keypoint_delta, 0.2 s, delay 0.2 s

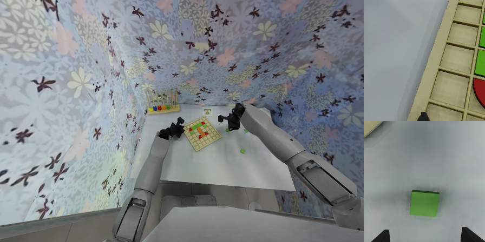R 345 768 434, 0 100 0, 15 0 99, 49. L 8 805 452, 58 55 60, 71 1 -70, 0. Base. Camera 824, 0 85 53, 100 0 0

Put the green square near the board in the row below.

R508508503494501497509501503 L499508495496505499496505499 B500500500
